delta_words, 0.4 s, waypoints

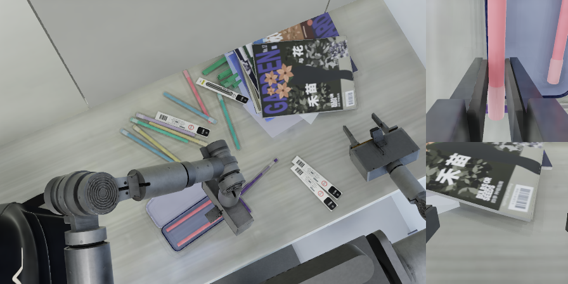R 400 1459 516, -37 38 85, 92 -1 40, 80. L 29 1473 277, -4 100 -2, -58 0 82, 9. Camera 1535, 0 95 30, 100 0 0

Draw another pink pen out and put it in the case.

R right 0 L left 1 down 20 away 2 tipaway 0 close 5
